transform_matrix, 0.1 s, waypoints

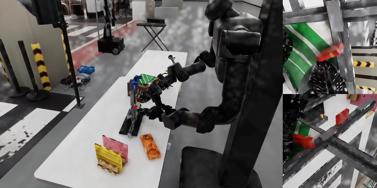R 458 -13 130, 70 56 -44, 71 -55 44, 0. L 462 25 70, 83 -44 -35, -47 -89 1, 0. Camera 221 1039 797, 19 -85 -50, -98 -21 0
right matrix: -0.006 0.712 0.702 0.458 0.622 -0.547 0.560 -0.013 0.783 0.440 -0.440 0.130; gripper: 0.000
left matrix: 0.311 -0.465 0.829 0.462 -0.154 -0.885 -0.439 0.025 0.938 0.009 -0.347 0.070; gripper: 0.000

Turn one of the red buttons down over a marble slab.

right matrix: -0.008 0.713 0.701 0.457 0.620 -0.547 0.563 -0.003 0.785 0.439 -0.438 0.127
left matrix: 0.310 -0.461 0.831 0.464 -0.154 -0.887 -0.435 0.027 0.938 0.007 -0.346 0.071
